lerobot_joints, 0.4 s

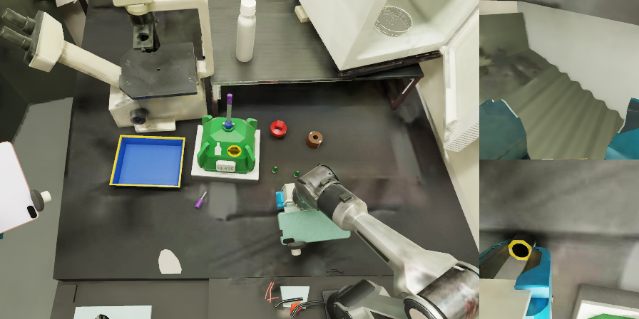R joints 26 80 -47 -6 54 -13, 261 -203 24, 16 -2 -99, 5 100 -1, 27. L joints 33 69 -67 4 57 -116, 300 473 169, 48 30 -82, -83 -12 -54, 25. Camera -2 10 846, 45 -10 -89, -12 -99 5
{"right_j1.pos": 26.3, "right_j2.pos": 79.7, "right_j3.pos": -46.5, "right_j4.pos": -5.8, "right_j5.pos": 54.3, "right_j6.pos": -12.5, "right_grip.pos": 20, "left_j1.pos": 32.5, "left_j2.pos": 68.7, "left_j3.pos": -67.5, "left_j4.pos": 3.6, "left_j5.pos": 57.5, "left_j6.pos": -116.3, "left_grip.pos": 19}

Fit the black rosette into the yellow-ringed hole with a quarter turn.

{"right_j1.pos": 26.3, "right_j2.pos": 79.6, "right_j3.pos": -46.5, "right_j4.pos": -5.8, "right_j5.pos": 54.3, "right_j6.pos": -12.5, "right_grip.pos": 15, "left_j1.pos": 32.5, "left_j2.pos": 68.7, "left_j3.pos": -67.5, "left_j4.pos": 3.6, "left_j5.pos": 57.5, "left_j6.pos": -116.3, "left_grip.pos": 19}
